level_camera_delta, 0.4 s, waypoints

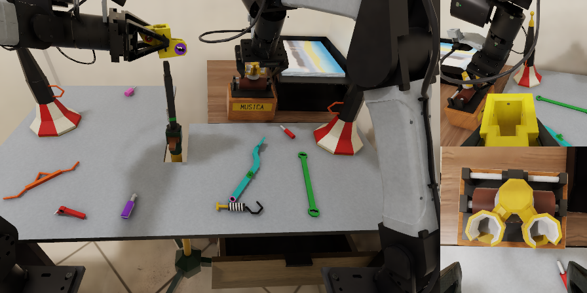R 107 315 657, -1 90 43, 100 -3 7, 78. L -108 180 509, 94 17 29, 30 -1 -96, 29. Camera 465, 2 66 75, 100 -3 0

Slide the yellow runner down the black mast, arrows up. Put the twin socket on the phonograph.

R500460500510502503501 L500500500500500500471
